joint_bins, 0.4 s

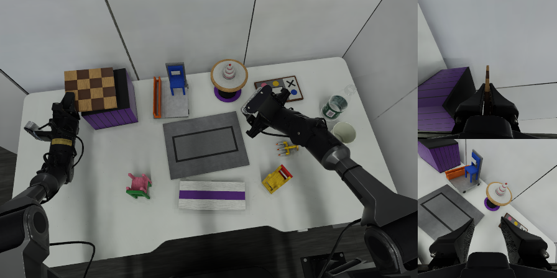R joints 14 101 -68 26 17 -56, 458 -156 177, 67 31 -68, 63 -72 29, 53. L joints 11 119 -59 20 -57 -93, 546 357 181, 100 -8 0, -1 -15 99, 8. Camera 109 12 860, 36 -4 -93, -12 -99 0

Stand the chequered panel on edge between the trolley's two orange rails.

128 128 128 128 128 128 136 108 112 139 106 139 185 0
